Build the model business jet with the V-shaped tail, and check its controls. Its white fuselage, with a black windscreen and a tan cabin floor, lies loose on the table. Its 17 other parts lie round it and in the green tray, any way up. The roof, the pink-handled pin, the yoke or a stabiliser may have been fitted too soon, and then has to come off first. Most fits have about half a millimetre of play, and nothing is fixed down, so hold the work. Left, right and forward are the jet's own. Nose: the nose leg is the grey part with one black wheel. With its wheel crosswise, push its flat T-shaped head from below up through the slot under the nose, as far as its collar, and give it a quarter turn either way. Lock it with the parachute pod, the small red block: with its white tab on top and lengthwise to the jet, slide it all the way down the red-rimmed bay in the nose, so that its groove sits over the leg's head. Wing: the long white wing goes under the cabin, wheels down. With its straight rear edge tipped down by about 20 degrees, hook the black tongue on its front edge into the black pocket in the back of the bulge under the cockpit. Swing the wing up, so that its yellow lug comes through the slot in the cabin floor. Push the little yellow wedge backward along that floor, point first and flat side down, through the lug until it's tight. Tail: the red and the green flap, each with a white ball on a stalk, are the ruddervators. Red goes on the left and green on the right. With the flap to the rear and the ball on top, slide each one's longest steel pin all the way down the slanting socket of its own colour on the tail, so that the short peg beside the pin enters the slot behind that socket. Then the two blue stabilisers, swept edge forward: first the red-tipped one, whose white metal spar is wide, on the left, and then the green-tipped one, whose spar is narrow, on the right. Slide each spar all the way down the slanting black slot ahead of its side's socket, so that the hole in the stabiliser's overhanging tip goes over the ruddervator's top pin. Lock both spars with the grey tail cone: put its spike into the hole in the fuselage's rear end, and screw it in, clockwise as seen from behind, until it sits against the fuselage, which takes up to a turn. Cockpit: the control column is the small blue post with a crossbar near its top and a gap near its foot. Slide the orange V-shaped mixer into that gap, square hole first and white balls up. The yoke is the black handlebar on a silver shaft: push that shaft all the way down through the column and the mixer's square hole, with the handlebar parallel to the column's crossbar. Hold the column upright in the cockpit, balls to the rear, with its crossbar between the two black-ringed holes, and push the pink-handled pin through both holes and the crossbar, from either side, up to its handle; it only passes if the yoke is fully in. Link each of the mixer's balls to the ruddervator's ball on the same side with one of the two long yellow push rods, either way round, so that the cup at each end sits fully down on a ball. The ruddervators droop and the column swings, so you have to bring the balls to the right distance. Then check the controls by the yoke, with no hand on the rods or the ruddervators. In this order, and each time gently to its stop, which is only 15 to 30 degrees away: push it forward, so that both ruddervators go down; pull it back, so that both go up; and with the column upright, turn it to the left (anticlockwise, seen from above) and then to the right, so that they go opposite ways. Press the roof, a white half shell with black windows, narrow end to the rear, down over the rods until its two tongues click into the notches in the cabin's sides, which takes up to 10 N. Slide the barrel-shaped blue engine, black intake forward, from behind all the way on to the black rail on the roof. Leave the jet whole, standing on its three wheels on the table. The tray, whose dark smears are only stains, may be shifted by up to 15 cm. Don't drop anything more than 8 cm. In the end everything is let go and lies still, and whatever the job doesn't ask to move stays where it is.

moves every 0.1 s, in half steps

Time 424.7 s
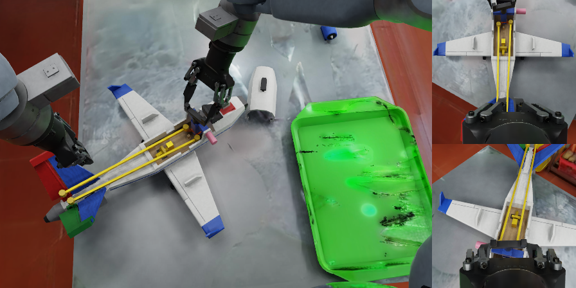C565 R485688349468587464424499565060e567579327 L439666314513599510555502416013e428541232

R499500502500470500490
R499500502501470498490
R499500502501472498490
R499500502500474500490
R499500502500478500490
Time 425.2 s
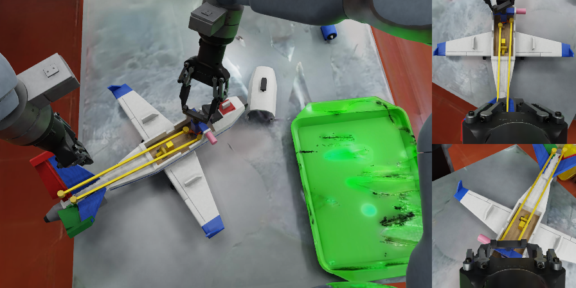C565 R486688350478588457410499544060e560583329 L439666314513599510555502416013e428541232

R499500502500480500490
R500500500500488500490
hold
hold
hold
R500500500500510500490
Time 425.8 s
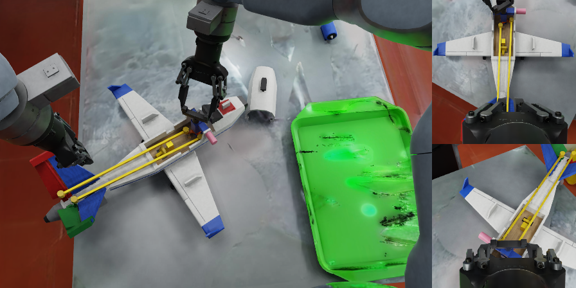C565 R486688350480588456408499539060e558584329 L439666314513599510555502416013e428541232

R499500502500520500490
R500500500500528500490
R501500498500530500490
R501498498500532500490
R501498498500532500490
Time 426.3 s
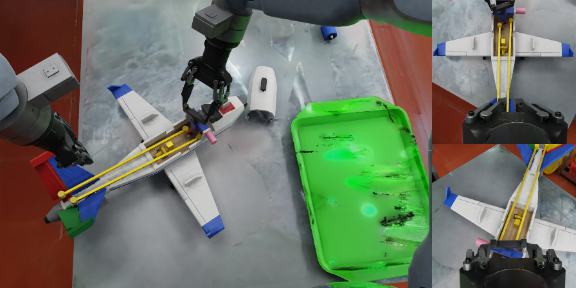C565 R485688350470588462421499561060e565580327 L439666314513599510555502416013e428541232

R501500498500532500490
R501498498500532500490
R501498498500530500490
R501498498500530500490
R501498498500532500490
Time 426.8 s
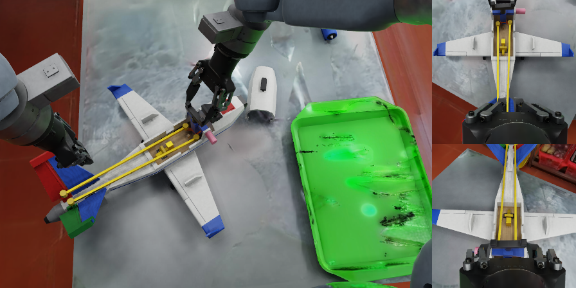C565 R485688350461588472442499581060e574575325 L439666314513599510555502416013e428541232

R503498499500532500490
R503498499502532501490
R503498499502532501490
R501498498500530500490
R501498498500530500490
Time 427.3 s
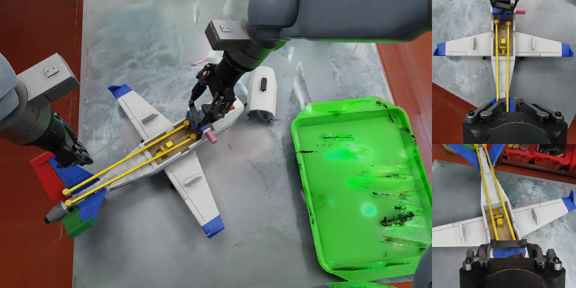C565 R485688350454588485468499595060e581572322 L439666314513599510555502416013e428541232

R503498499500530500490
R503498499502530501490
R503498499502528501490
R501498498500526500490
R501498498500524500490
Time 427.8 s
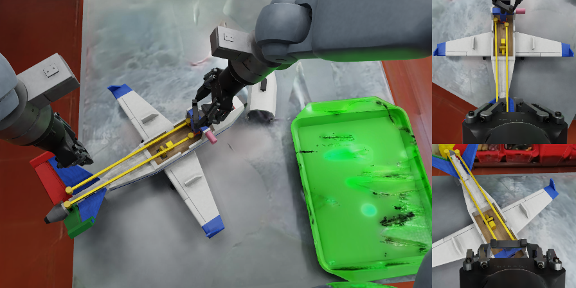C565 R484688350452587498494499600060e587571320 L439666314513599510555502416013e428541232

R501498498500520500490
R503498499500510500490
hold
hold
hold
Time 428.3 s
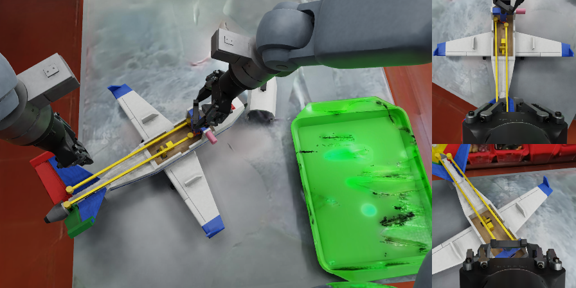C565 R484688350451587501500499600060e588571319 L439666314513599510555502416013e428541232

R502498501500488500490
R502500501500476500490
R500502504500466500490
R500502504500460500490
R500502504500460500490
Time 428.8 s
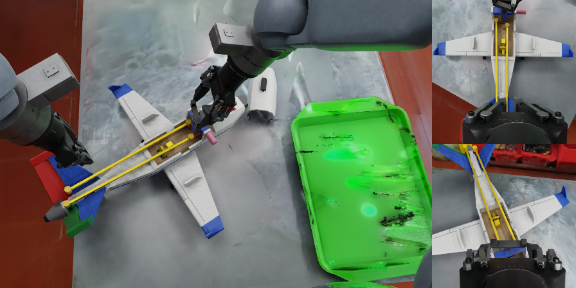C565 R485687349453587488473499596060e584572321 L439666314513599510555502416013e428541232

R500502504500460500490
R500502504501466498490
R500502504501470498490
R498502503500476500490
R498502503500480500490
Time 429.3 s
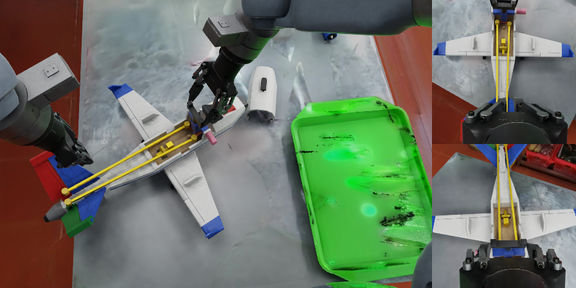C565 R485688349458587475447499585060e577574324 L439666314513599510555502416013e428541232

R501502503500490500490
R499502502
hold
hold
R499502502500500500515
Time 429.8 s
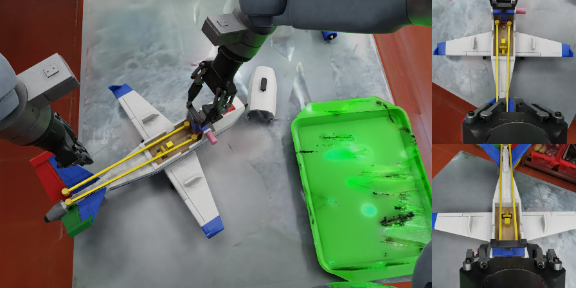C565 R485688349459587474445499583060e576575324 L439666314513599510555502416013e428541232

R499502502500500500515
R499500502500500500514
R499500502500500500505
hold
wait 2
R507482507
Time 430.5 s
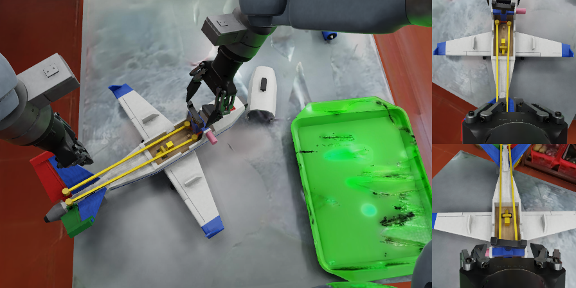C565 R486688349459587474445499583073e576575324 L439666314513599510555502416013e428541232

R516464512
R544474539513484494500
R567498558525468487500
R578528567530460481506
R577542569532456480506
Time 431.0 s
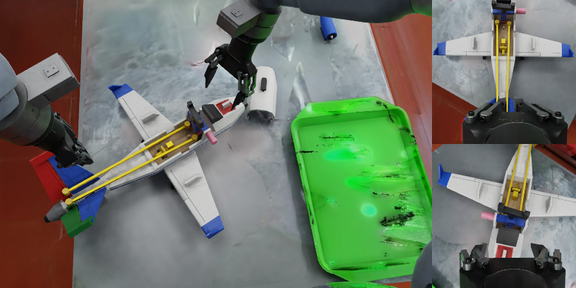C565 R500688360474595481425493566076e574572323 L439666314513599510555502416013e428541232

R578552567533454478507
R578556567534454479500
R579554563534452479505
R579556558533452478500
R567548544526460481500
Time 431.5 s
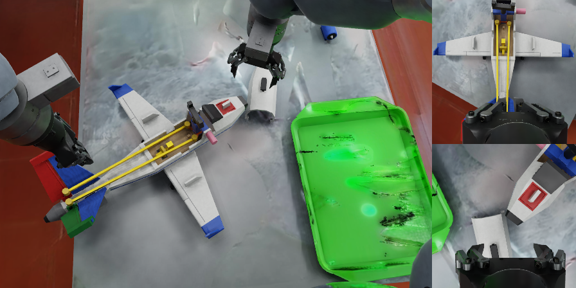C565 R520701378496600507404495526083e569572323 L439666314513599510555502416013e428541232

R554540531519468484500
R535526519512480489500
R521518508506488494500
R510508506504494498500
R507504500
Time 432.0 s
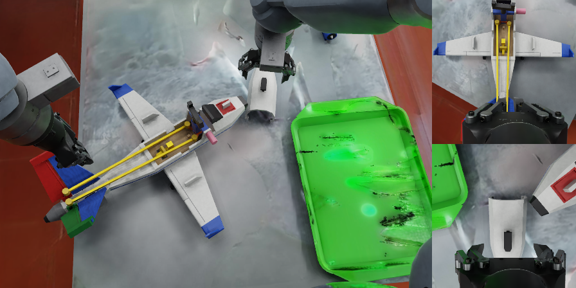C565 R526706383502599515401500512084e568572324 L439666314513599510555502416013e428541232

hold
hold
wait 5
R498520492
R497542482502502501500
R499558476
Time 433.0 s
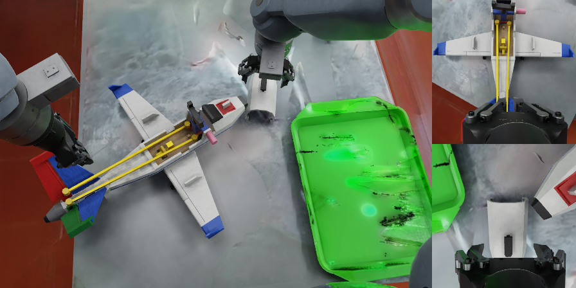C565 R526711381501599516401499513084e567574325 L439666314513599510555502416013e428541232

R499562478
R501546491
R501532498
R499514506
R498506503
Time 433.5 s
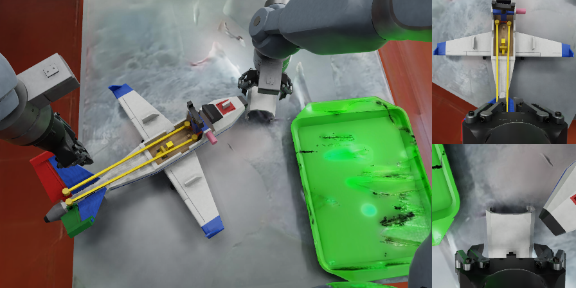C565 R526720379501599515401499513084e566579327 L439666314513599510555502416013e428541232

R498500503502500501460
R498500503502500501460
R500500500500500500460
R501500498500500500460
R501500498500500500460
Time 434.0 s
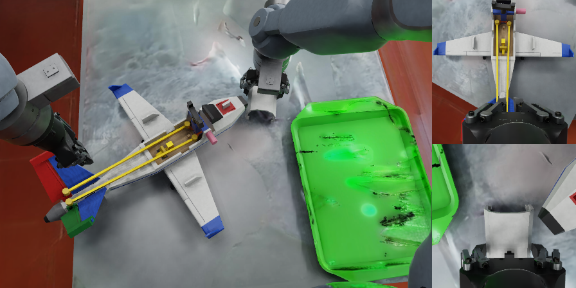C565 R526720380501599516401499513072e566579327 L439666314513599510555502416013e428541232

R501500498500500500460
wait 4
R504496493
R509490485
R509472485
R507456488
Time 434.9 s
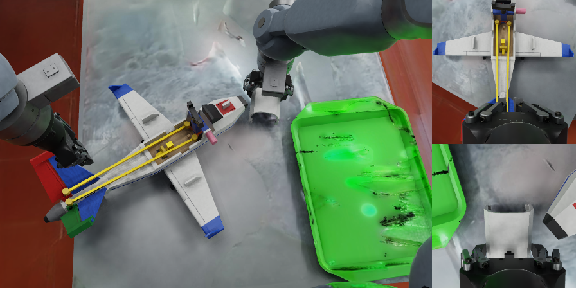C565 R528716377501599516401499513072e569575325 L439666314513599510555502416013e428541232

R513428501506502501490
R523412509514506504490
R528408515518510504490
R530418512518510504490
R530422512518508504490
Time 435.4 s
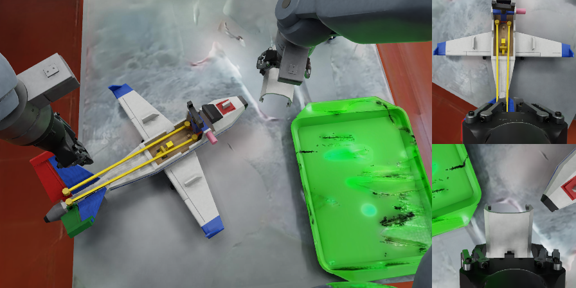C565 R535696380500596529402494519072e579561315 L439666314513599510555502416013e428541232

R530422512518508504490
R529420513519510507490
R531420515519510507490
R531422515518510504490
R529420513518508504490
